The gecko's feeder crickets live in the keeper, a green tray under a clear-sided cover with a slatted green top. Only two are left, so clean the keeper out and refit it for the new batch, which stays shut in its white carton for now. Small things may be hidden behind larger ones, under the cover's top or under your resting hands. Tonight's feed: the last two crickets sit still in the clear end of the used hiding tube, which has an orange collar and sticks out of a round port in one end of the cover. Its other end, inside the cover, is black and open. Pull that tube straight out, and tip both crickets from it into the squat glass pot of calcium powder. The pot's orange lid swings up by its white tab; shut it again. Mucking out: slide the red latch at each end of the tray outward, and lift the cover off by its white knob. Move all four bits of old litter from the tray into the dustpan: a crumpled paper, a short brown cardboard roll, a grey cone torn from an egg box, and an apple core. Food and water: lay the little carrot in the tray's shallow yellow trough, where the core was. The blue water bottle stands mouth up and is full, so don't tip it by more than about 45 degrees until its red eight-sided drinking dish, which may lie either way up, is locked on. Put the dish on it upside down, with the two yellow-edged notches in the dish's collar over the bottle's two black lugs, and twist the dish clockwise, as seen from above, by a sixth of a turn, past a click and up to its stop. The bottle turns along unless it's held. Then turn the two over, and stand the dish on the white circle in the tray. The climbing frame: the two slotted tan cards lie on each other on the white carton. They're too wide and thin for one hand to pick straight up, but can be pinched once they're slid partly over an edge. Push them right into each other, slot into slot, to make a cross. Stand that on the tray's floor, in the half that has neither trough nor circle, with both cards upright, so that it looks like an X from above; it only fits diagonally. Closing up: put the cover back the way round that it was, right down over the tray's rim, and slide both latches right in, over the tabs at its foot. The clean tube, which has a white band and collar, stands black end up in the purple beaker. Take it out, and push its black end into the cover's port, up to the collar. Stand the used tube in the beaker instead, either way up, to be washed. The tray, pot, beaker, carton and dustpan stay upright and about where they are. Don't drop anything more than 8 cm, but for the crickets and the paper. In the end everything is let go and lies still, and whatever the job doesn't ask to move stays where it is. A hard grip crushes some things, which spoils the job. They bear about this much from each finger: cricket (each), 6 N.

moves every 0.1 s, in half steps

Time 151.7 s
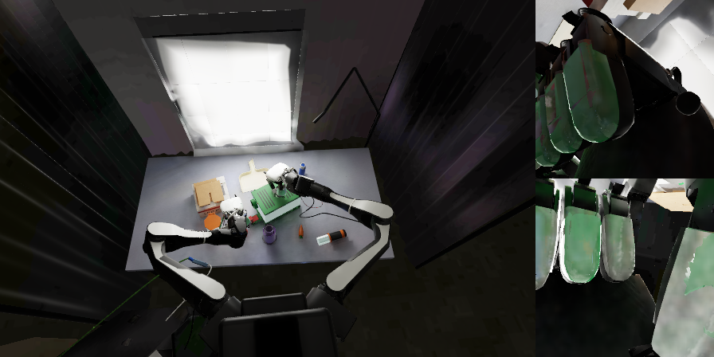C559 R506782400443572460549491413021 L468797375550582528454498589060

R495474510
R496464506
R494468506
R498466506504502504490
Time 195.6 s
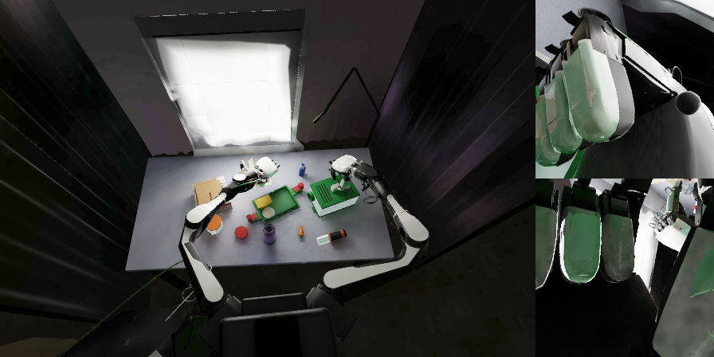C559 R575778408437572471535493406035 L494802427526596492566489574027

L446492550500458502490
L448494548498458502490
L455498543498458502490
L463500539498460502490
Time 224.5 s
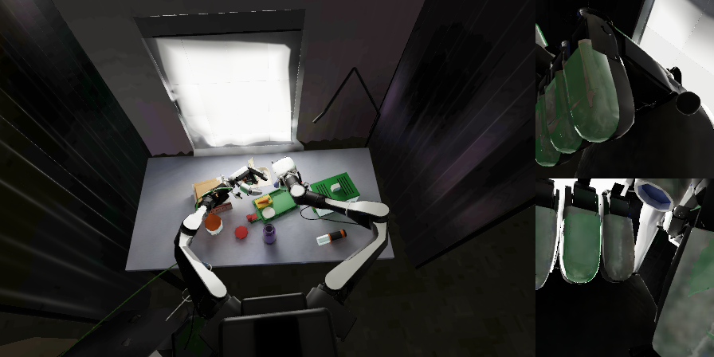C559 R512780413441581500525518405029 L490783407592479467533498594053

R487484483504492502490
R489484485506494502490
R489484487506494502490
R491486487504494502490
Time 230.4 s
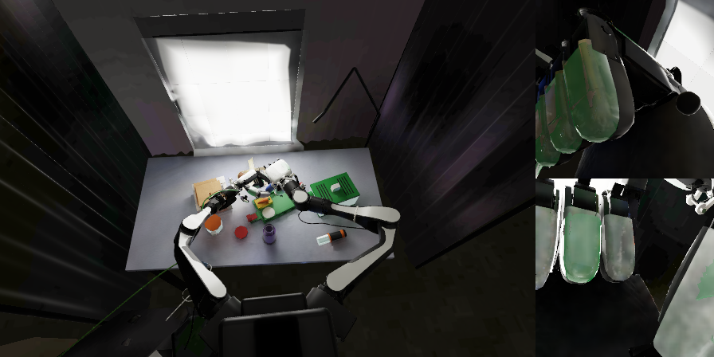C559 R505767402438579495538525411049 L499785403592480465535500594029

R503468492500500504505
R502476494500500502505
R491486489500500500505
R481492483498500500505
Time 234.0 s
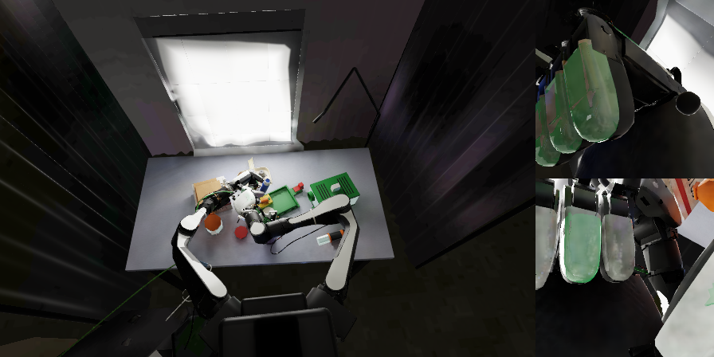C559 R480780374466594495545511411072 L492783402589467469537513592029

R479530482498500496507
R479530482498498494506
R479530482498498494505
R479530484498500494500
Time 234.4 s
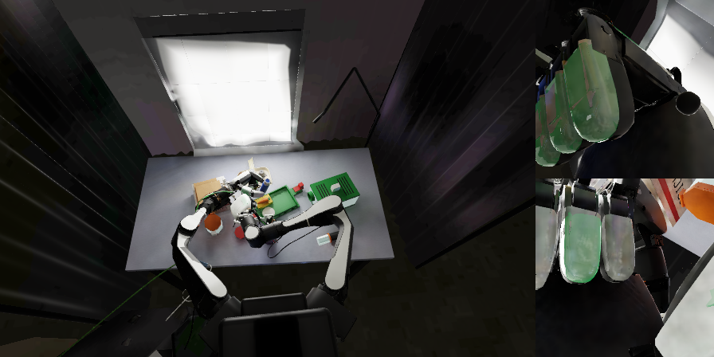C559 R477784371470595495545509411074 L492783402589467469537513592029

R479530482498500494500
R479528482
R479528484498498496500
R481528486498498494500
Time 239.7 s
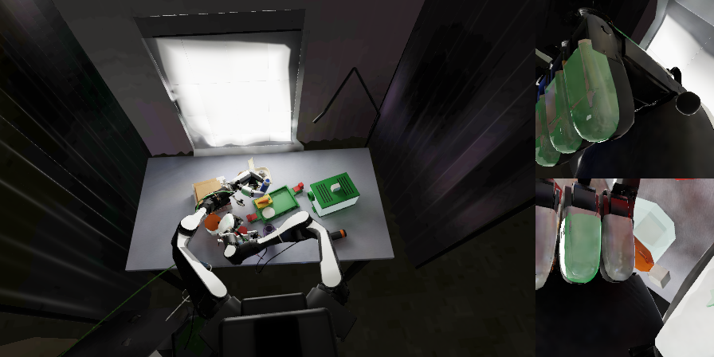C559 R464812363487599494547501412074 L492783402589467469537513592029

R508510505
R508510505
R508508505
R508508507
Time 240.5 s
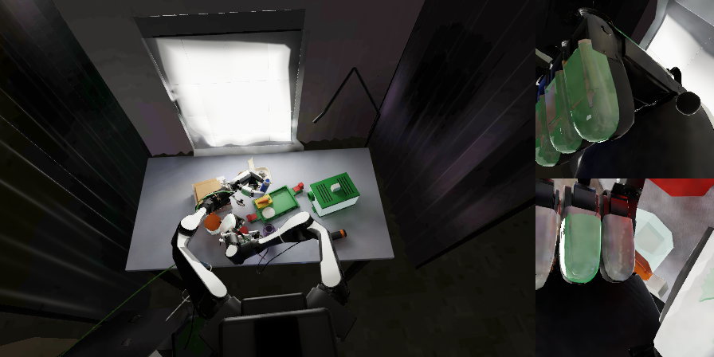C559 R465814364487599494547500412057 L492783402589467469537513592029

R502500502500500500460
R502500502500500500460
hold
hold
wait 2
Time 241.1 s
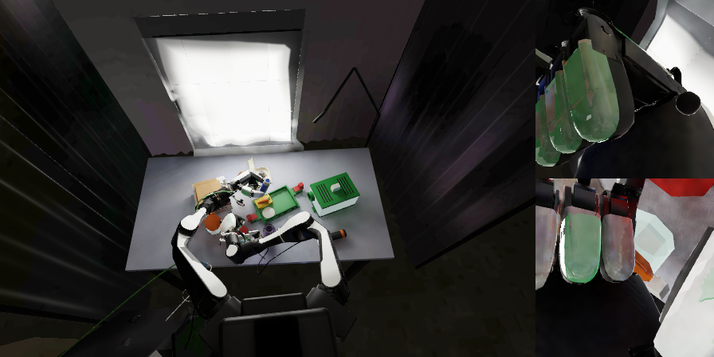C559 R466814364487599494547500412057 L492783402589467469537513592029

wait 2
R500488500
R502476500
R504468502
R502462506
R501462508
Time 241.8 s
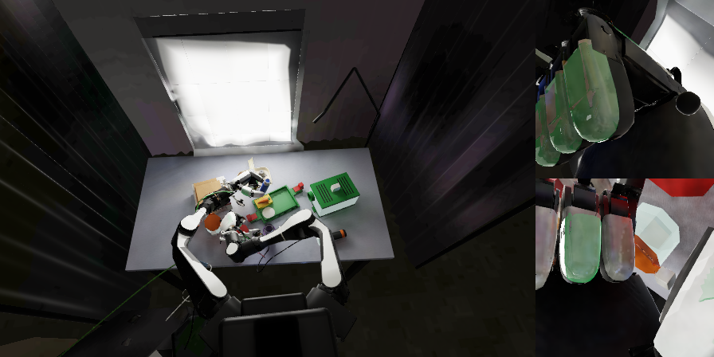C559 R466810364488599493547500412057 L492783402589467469537513592029

R504464506
R504464506
R504466504
R504466506
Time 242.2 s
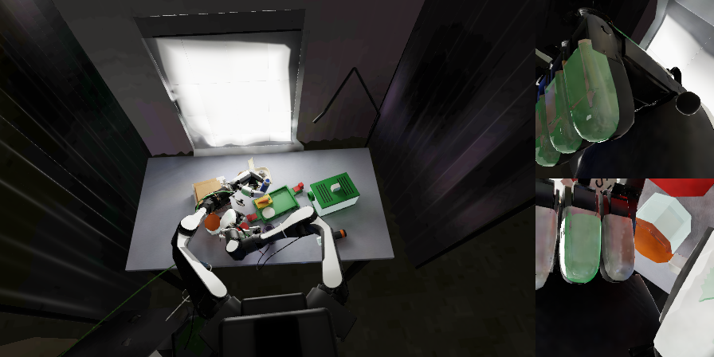C559 R467804365488599493547500412057 L492783402589467469537513592029

R505466508502498502490
R505464510
R507464511
R507464509
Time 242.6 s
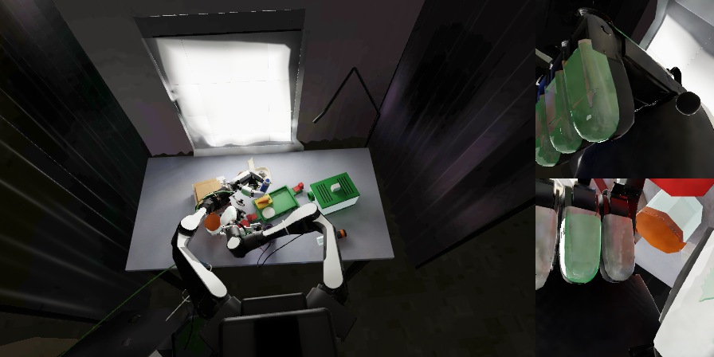C559 R468799366487599493548500412057 L492783402589467469537513592029

R507464509
R507464509
R505470508502500502490
R507470511
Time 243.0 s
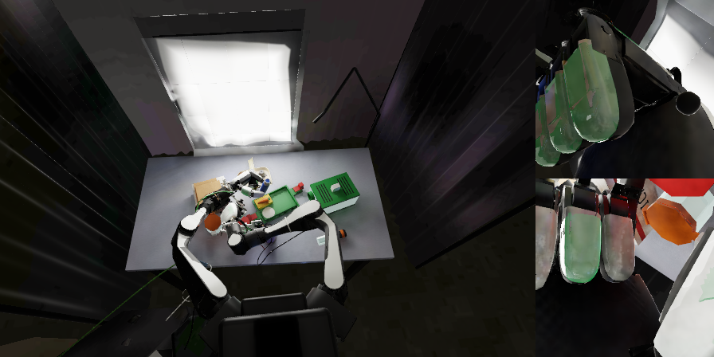C559 R469793367487599493548501412057 L492783402589467469537513592029

R509470511500498502490
R507466513
R507466515502498502490
R507466515
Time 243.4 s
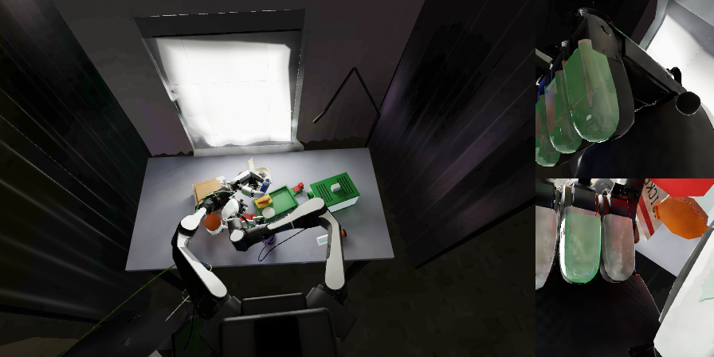C559 R471788369486599493549501413057 L492783402589467469537513592029

R507466513502496502490
R507466513
R505472510
R505472512500498504490
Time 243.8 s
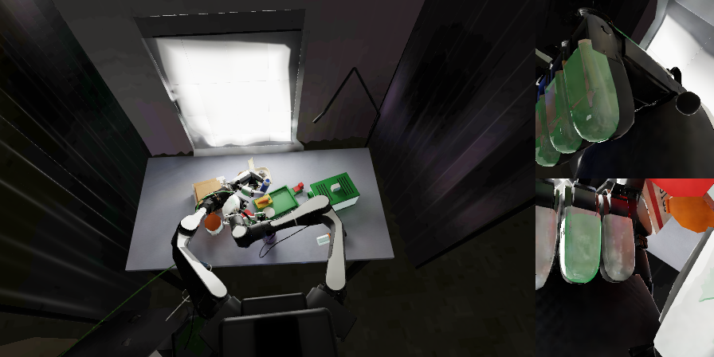C559 R472783371486599493551501414057 L492783402589467469537513592029

R505472512
R509468517502498504490
R509468519502498502490
R509468519502496502490
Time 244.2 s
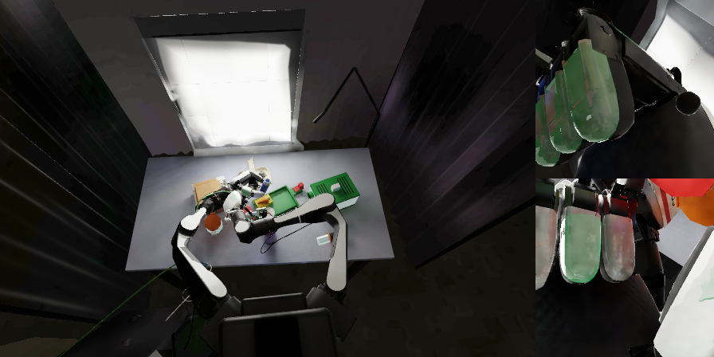C559 R473778373485599493552502415057 L492783402589467469537513592029

R507468517
R509468517502498504490
R507474515
R507474517500496502490
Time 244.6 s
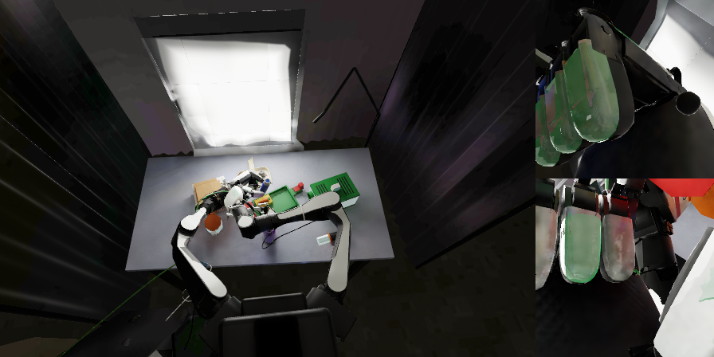C559 R475773376483598493554503416057 L492783402589467469537513592029

R507474519500496502490
R506470521502496504490
R510470523502496504490
R510472521
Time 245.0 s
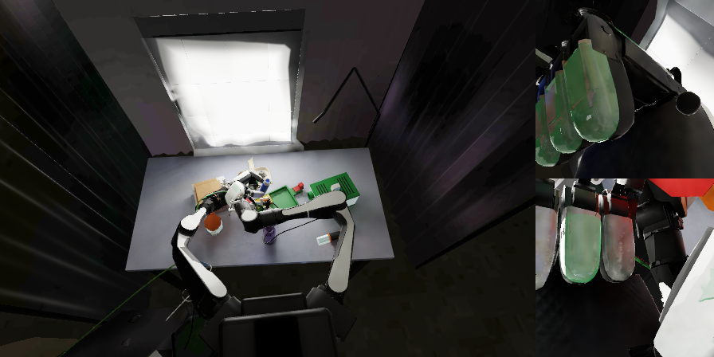C559 R476769379482598492557503418057 L492783402589467469537513592029

R510472521502498504490
R508470521502496504490
R507476517
R508478521500496504490
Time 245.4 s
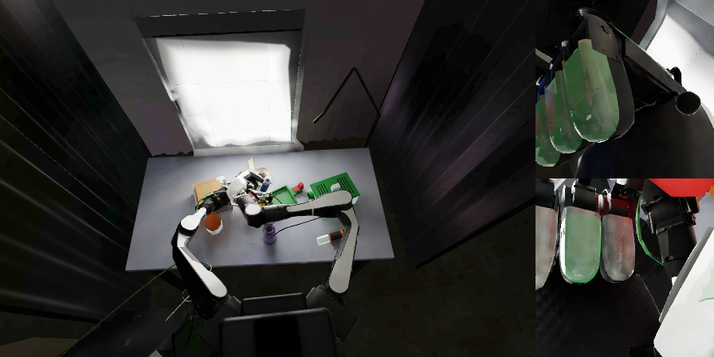C559 R478764382481598492559504419057 L492783402589467469537513592029

R508478523500496504490
R512476527502496506490
R512474527502496504490
R514476525500496504490
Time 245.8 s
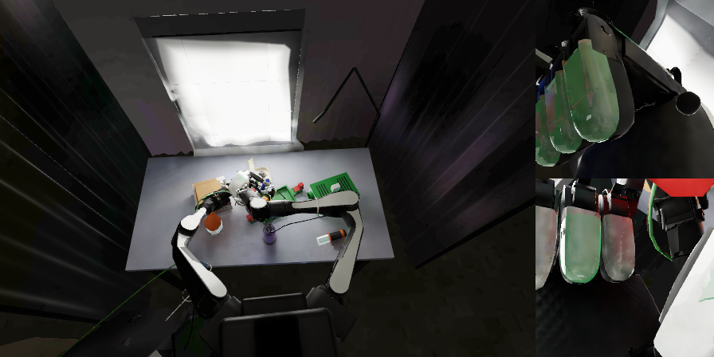C559 R479761386480597491562506422057 L492783402589467469537513592029

R512476525500496506490
R512476527502496506490
R512480525
R514482525500496504490
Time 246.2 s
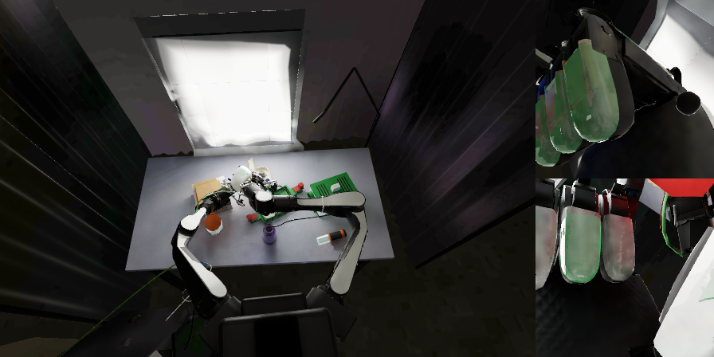C559 R481757390478597490565507424057 L492783402589467469537513592029

R514486525500494504490
R516484529500494506490
R520484532500494506490
R520484530500494506490
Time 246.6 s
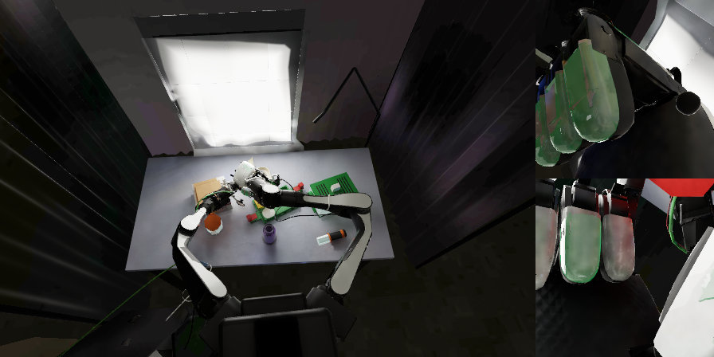C559 R483756394476596488568508427057 L492783402589467469537513592029

R520484530502494506490
R518486527502494506490
R513490519
R513494517500498506490
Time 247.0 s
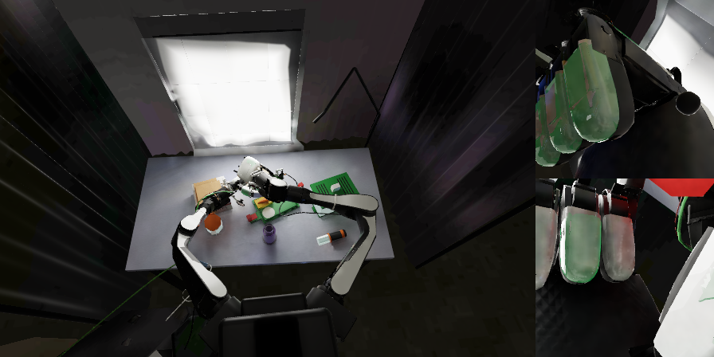C559 R486754398474596487571510431057 L492783402589467469537513592029

R513494515500496506490
R515496517502496506490
R517496517
R515498515502498504490
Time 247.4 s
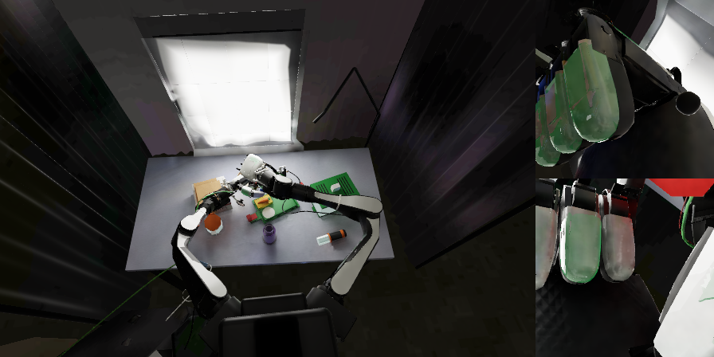C559 R488753401471595487573513433057 L492783402589467469537513592029

R513498513500496504490
R511498513
R511498513500498504490
R509498511
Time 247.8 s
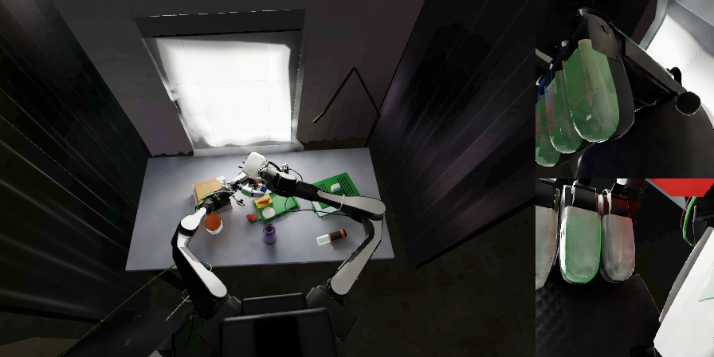C559 R490753403470594487574515435057 L492783402589467469537513592029

R509498509502498504490
R507498509
R507498509502498502490
R507500509500496502490
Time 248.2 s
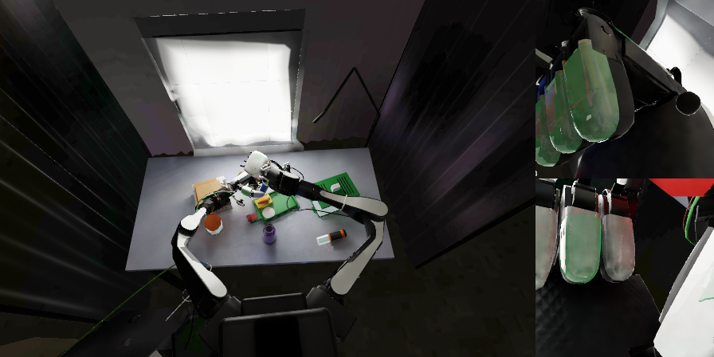C559 R491752404468594487575516436057 L492783402589467469537513592029

R509500509
R509500511500498504490
R509498511
R509498509502498504490
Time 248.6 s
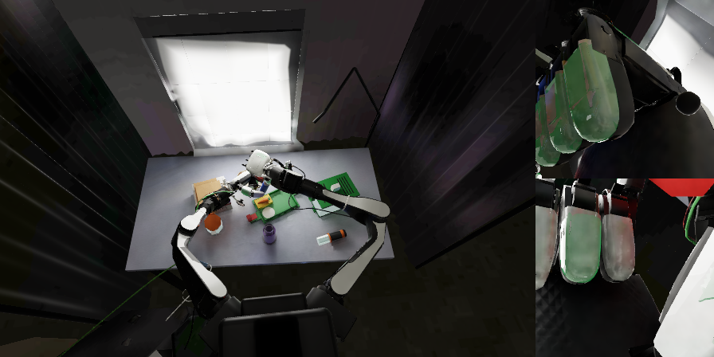C559 R492752405467594486576518438057 L492783402589467469537513592029

R507498509
R506500506
hold
hold
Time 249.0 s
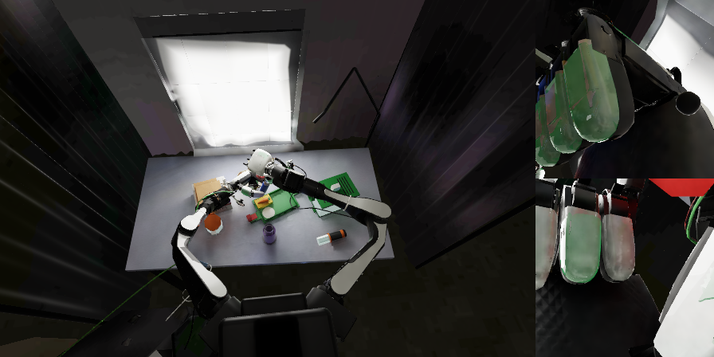C559 R493752406466593487576519438057 L492783402589467469537513592029

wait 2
R510500501506494506490 L504500506508502505490
R522500500509488513490 L505502514515504511490
R538502501511488517490 L508498521519504514490
R542504499513488519490 L510496525521504516490
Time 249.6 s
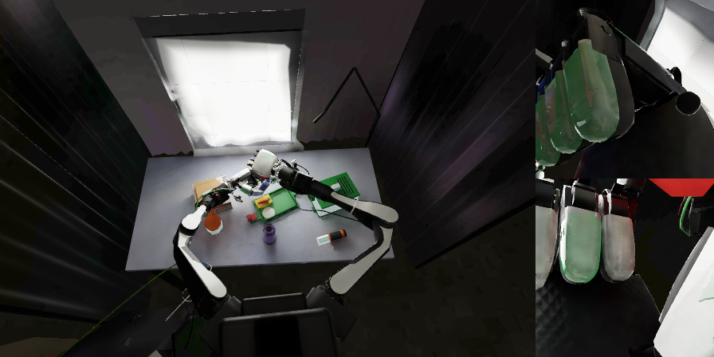C559 R495752407460591489579527444057 L491784404591476465538508592029

R544502499517486517490 L512498525521506518490
R536502499513488513490 L508498521517504513490
R532504500515488513490 L507496513510502505490
R530504500517484513490 L506498502
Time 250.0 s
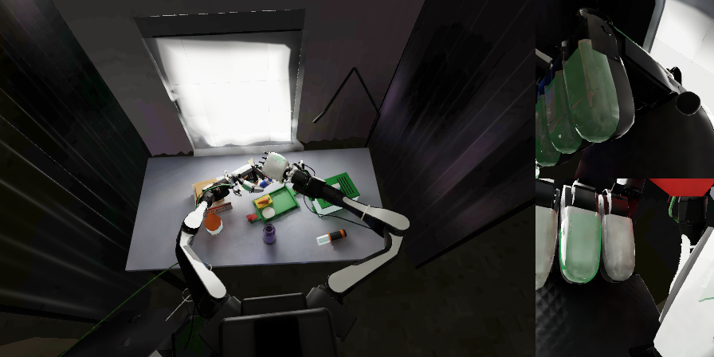C559 R501751406451587495580543458057 L492783408591488461539502592029

R522506498511488513490 L508500499
R522508500513484511490 L506500498
R520510500517480513490 L506500498
R516516499519478514490 L504500498
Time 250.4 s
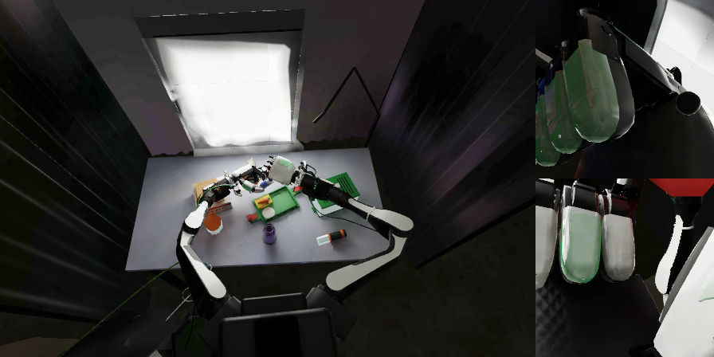C559 R503752405444583497580553471057 L492784408591488461540502592029

R512520499513482511490
R508522497509484509490
R502516498508488507490
R498514496506490504490
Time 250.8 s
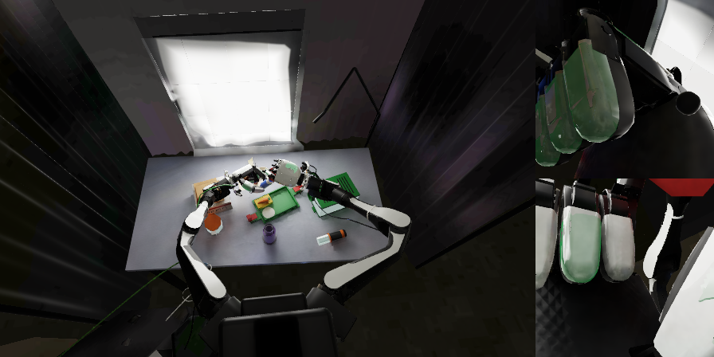C559 R506755405439579498578560485057 L493784408591488461540502592029

R498512496504492504490
R498512496504492504490
R500512498504492504490
R500512498504492504490
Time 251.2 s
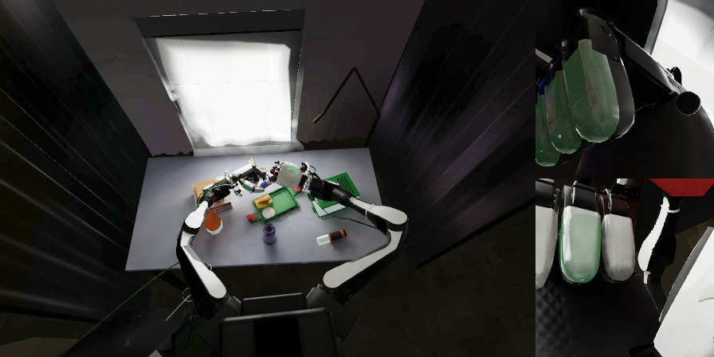C559 R506757405437577497577563490057 L493784408591488461540501592029

R500512498506492502490
R500512498504492502490
R498512498502494502490
R496512500
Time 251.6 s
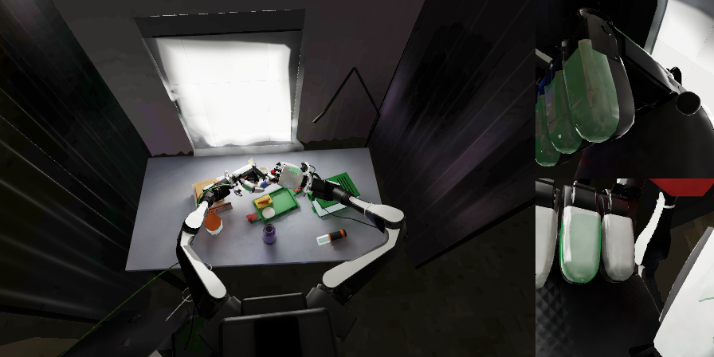C559 R506758405436576497577564495057 L493784408591488461540501592029

R494512500500498502490
R494512500
R496510500500498502490
R496506498
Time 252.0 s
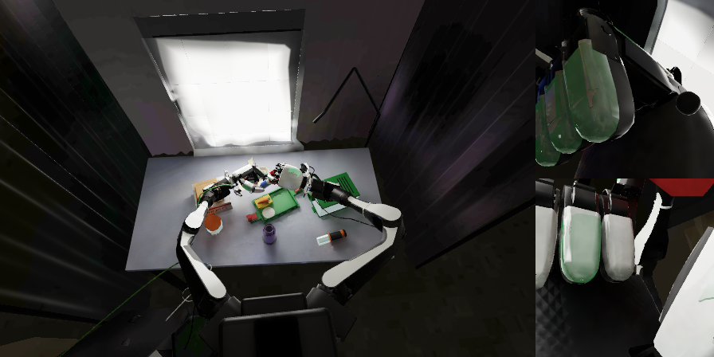C559 R506760405435576496576565496057 L493784408591488461540501592029

R496502498
hold
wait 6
R496508498502500498490
R494516498 L498502500
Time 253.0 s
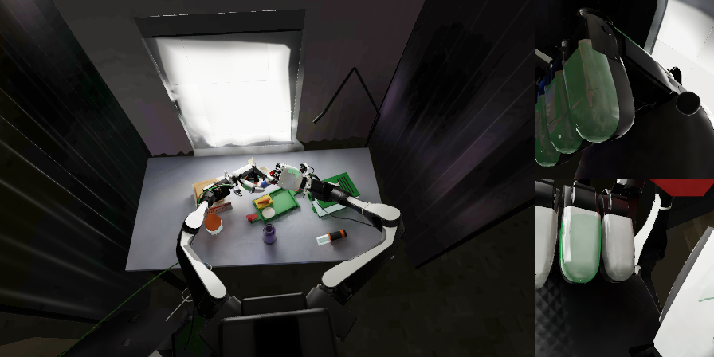C559 R506761405435576497576565497057 L493784408591488461540501592029

R492520497
R492518501
R490508501
R486498499
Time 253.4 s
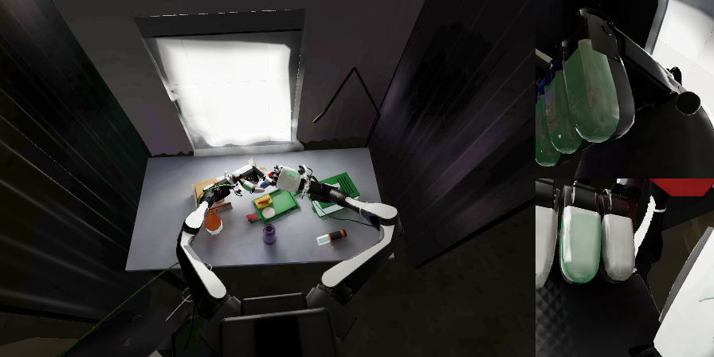C559 R504764405436576497576564497057 L493784408591488461540501592029

R482496497
R482494499
R486496497501502492490
R488496495501502482490 L504500496
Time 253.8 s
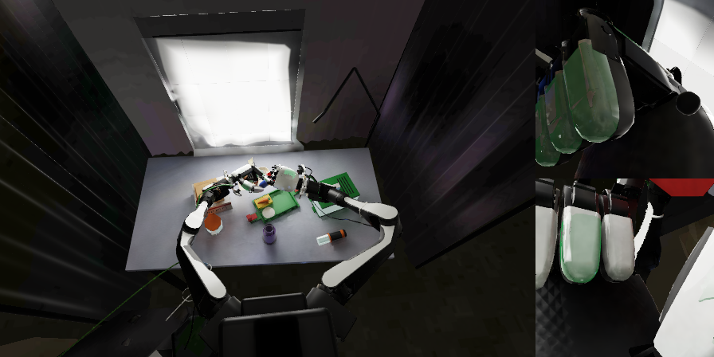C559 R503764405439580498580560495057 L492784408591488461539501592029

R490496495502504478490 L504500494
R494492498504504480490 L504502496
R494492500504504480490
R496494500504506478490
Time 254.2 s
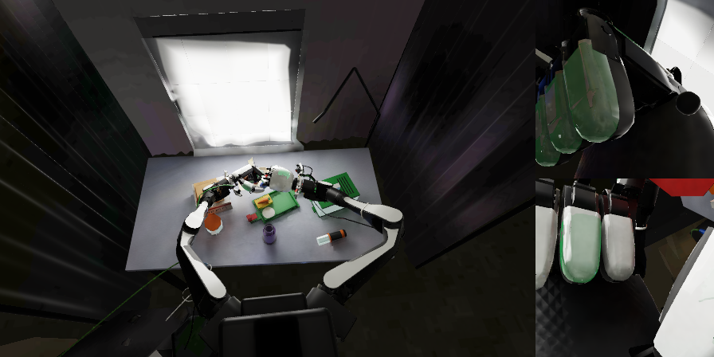C559 R502765405452588501588548493057 L492784408591488461540501592029

R498500504503504486490
R502506504
R502506504
R498510502
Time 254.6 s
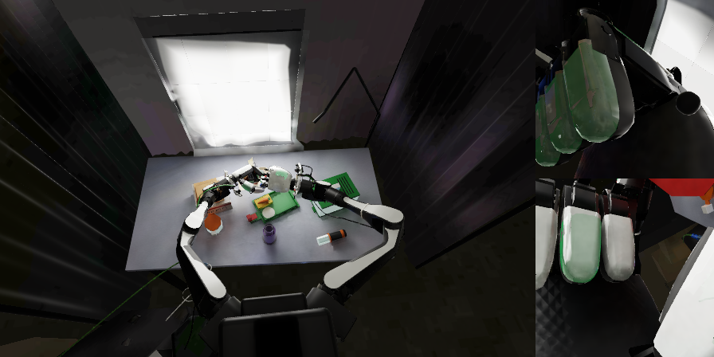C559 R502765405456590502589544493057 L492784408591488461540501592029

R496512502
R496510502
R496508502
R496506502
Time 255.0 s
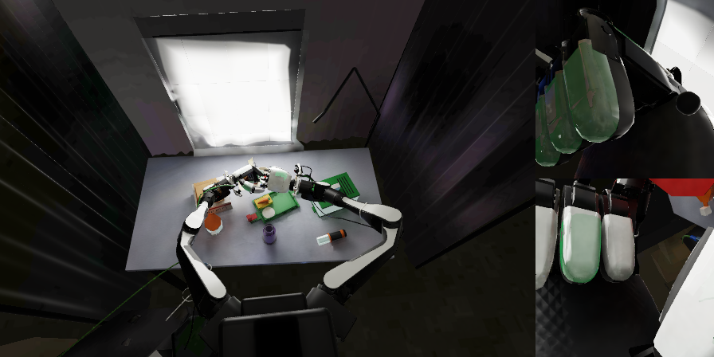C559 R501767405456590502589544493057 L492784408591489461540502592029

R496502500494514504490
R498498500488528505490
R500500498482534505490 L500496496
R498502494482534505490 L502496496
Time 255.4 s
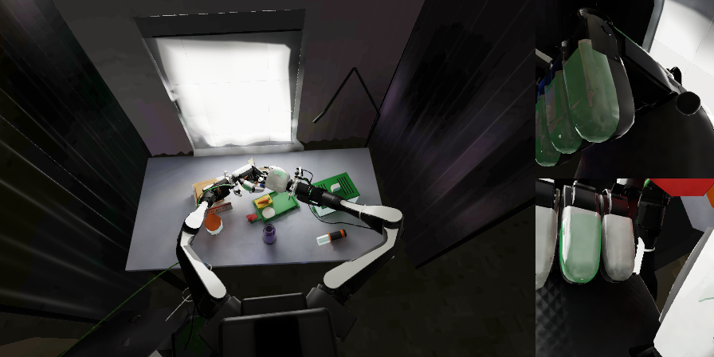C559 R501767406453588504585547474057 L492784408592488462539502592029

R497502492479534506490 L502498498
R495504490477532506490
R493502491481524507490
R492498495487518507490
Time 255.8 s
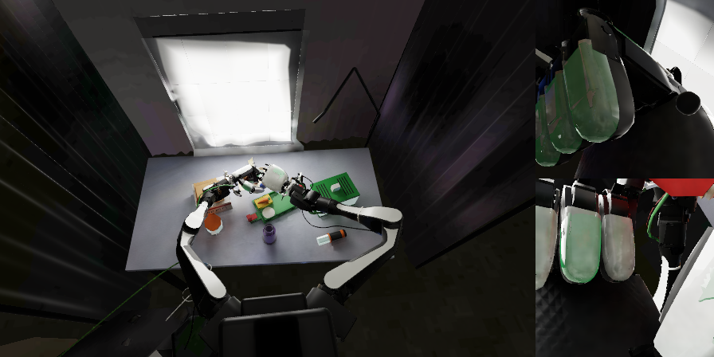C559 R501767405451587504576546454057 L492784408591489461540502592029

R494498498490518505490
R494500496490518503490
R494500496485524507490 L500498502
R494500496483530509490 L498496502
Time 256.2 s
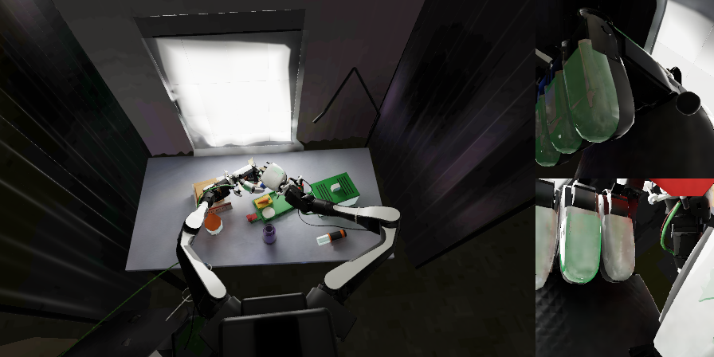C559 R501767405450586506568544441057 L492784408591489461540502592029

R492500497481532509490 L498496502
R490496497481532509490 L498498502
R490496499481534511490 L498498504
R492496499483536511490 L498498504
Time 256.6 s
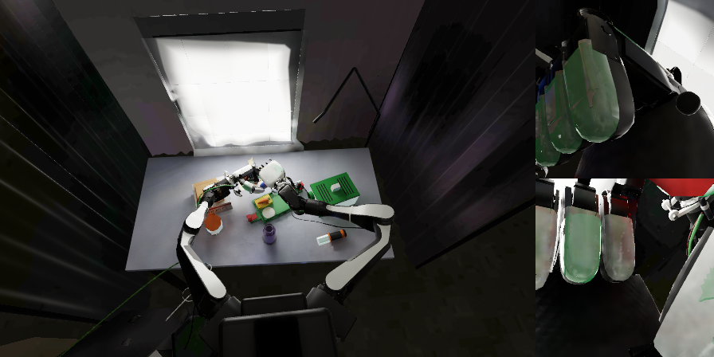C559 R501767405447584508547537420057 L492784408591489460540502592029

R492496501483536509490 L498498504
R492498501483534507490 L496498502500498500490
R492498501483534509490 L498500502
R492498501483536509490
